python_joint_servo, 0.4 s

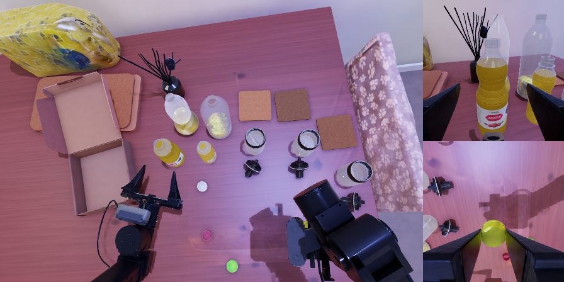R joints 30 100 109 -96 0 -59, 268 -149 217, 4 3 -100, -100 1 -4, 31. L joints -12 101 20 80 1 -1, 400 227 140, 98 -20 0, -20 -98 0, 85. Camera 298 -5 851, 25 12 -96, 1 -99 -12
right.servo_j([0.519, 1.751, 1.901, -1.674, -0.006, -1.035])
right.gripper.move(0.031)
left.servo_j([-0.202, 1.765, 0.352, 1.399, 0.025, -0.018])
left.gripper.move(0.085)

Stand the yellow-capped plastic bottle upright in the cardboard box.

right.servo_j([0.519, 1.753, 1.903, -1.675, -0.006, -1.035])
right.gripper.move(0.000)
left.servo_j([-0.203, 1.821, 0.439, 1.368, 0.020, -0.017])
